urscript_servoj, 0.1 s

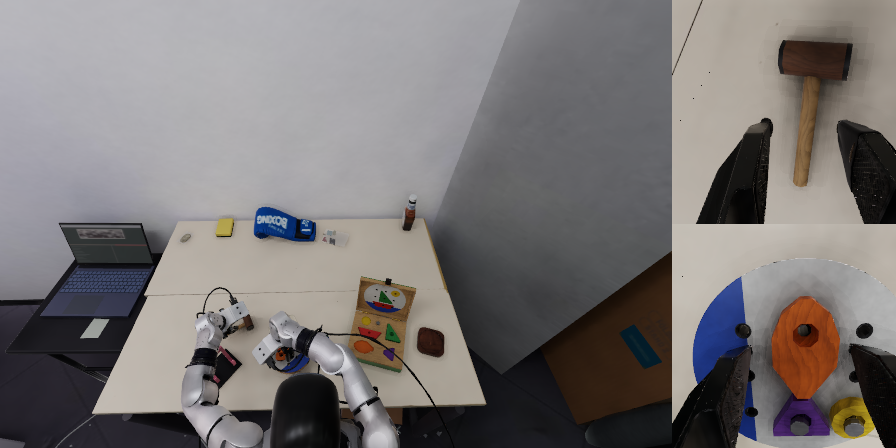R joints -109 6 95 54 31 17 77, 270 110 92, -10 8 -99, 75 66 -2, 56. L joints -55 58 -33 35 1 26 -62, 377 296 74, 43 -12 -90, -79 -54 -30, 36. Camera -62 -44 1023, 69 -2 -73, -3 -100 0
servoj([-1.8946, 0.1118, 1.6550, 0.9340, 0.5377, 0.2992, 1.3371]) # right
rq_move(81) # right
servoj([-0.9531, 1.0141, -0.5813, 0.6048, 0.0221, 0.4505, -1.0788]) # left
rq_move(143) # left

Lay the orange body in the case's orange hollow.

servoj([-1.8950, 0.1089, 1.6610, 0.9244, 0.5306, 0.2991, 1.3234]) # right
rq_move(79) # right
rq_move(142) # left
